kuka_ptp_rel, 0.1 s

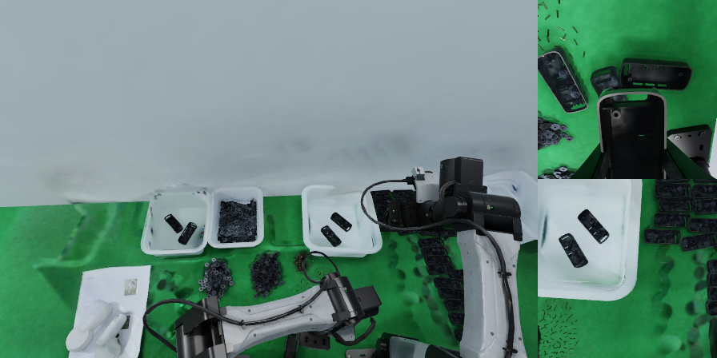R joints -13 76 99 -84 -6 -10, 274 -273 306, 49 1 -87, -1 -100 -1, 98. L joints -76 94 80 -85 -4 22, 71 -11 136, 2 18 -98, -99 15 0, 29. Camera -55 77 884, 62 -2 -78, -4 -100 -1

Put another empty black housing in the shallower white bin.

R: GRIP(98.2)
L: PTP_REL {A1 1.42, A2 -0.97, A3 -1.11, A4 0.38, A5 0.08, A6 -0.31}
L: GRIP(0.0)
